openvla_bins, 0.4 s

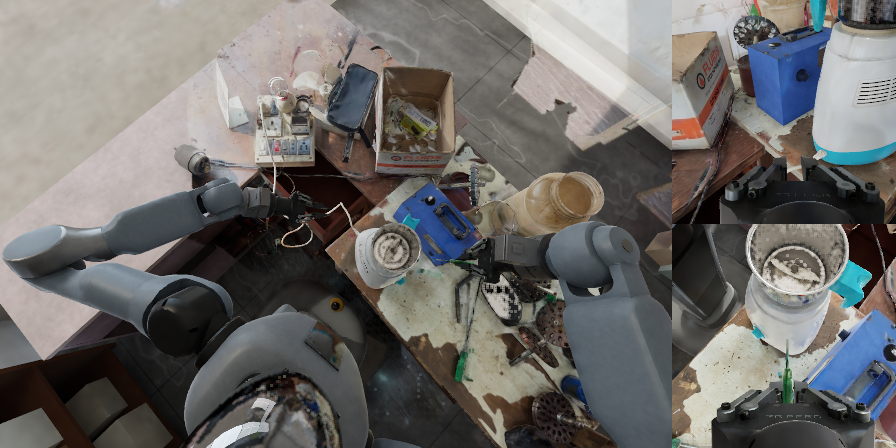R 291 91 719, -26 16 95, 15 -97 20, 11. L -24 -35 891, 85 9 53, -2 99 -13, 17. Camera 1000, 0 -21 -98

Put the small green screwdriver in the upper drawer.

106 93 104 126 142 162 0 179 121 69 140 124 172 44
